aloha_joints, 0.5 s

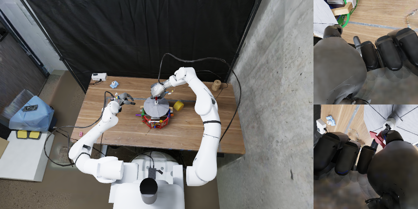R joints 60 -13 -133 -51 -32 63 -32, 568 19 312, 37 1 -93, -2 -100 -2, 13, tips -68 -151 227, -67 -172 228, -31 -138 134, -12 -143 127, 7 -146 125. L joints 36 57 18 -134 2 64 -31, 554 197 262, 3 -56 -83, 84 46 -29, 31, tips -53 150 220, -53 191 221, -18 147 127, 0 153 117, 17 159 112. Camera -125 -11 1378, 51 2 -86, 5 -100 1
[0.626, 0.996, 0.311, -2.336, 0.032, 1.114, -0.543, 0.33, -0.053, 0.150, 0.220, -0.053, 0.191, 0.221, -0.018, 0.147, 0.127, 0.000, 0.153, 0.117, 0.017, 0.159, 0.112, 1.043, -0.234, -2.322, -0.890, -0.566, 1.106, -0.566, 0.14, -0.068, -0.151, 0.227, -0.067, -0.172, 0.228, -0.031, -0.138, 0.134, -0.012, -0.143, 0.127, 0.007, -0.146, 0.125]

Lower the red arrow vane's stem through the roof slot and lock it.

[0.626, 0.996, 0.311, -2.336, 0.032, 1.114, -0.543, 0.35, -0.053, 0.150, 0.220, -0.052, 0.190, 0.221, -0.018, 0.147, 0.127, 0.000, 0.153, 0.117, 0.017, 0.159, 0.112, 1.019, -0.244, -2.328, -0.922, -0.572, 1.061, -0.562, 0.00, -0.068, -0.151, 0.227, -0.066, -0.172, 0.228, -0.031, -0.138, 0.134, -0.012, -0.143, 0.127, 0.007, -0.146, 0.125]
